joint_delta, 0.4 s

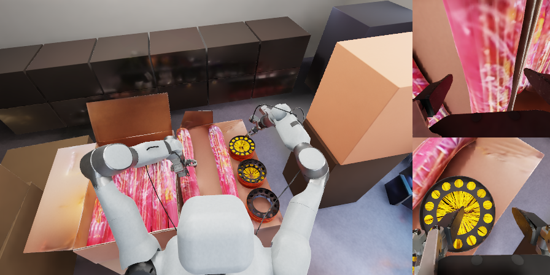R joints 40 59 -89 39 69 -36 -54, 756 -251 869, 35 34 -88, 71 -70 2, 74. L joints 108 71 -54 -97 -6 -23 25, 541 137 815, 27 -13 -95, -14 97 -17, 99. Camera -117 3 1839, 66 1 -75, -2 -100 -3

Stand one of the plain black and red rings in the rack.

R470509457490552545531499 L333299563396637393423501
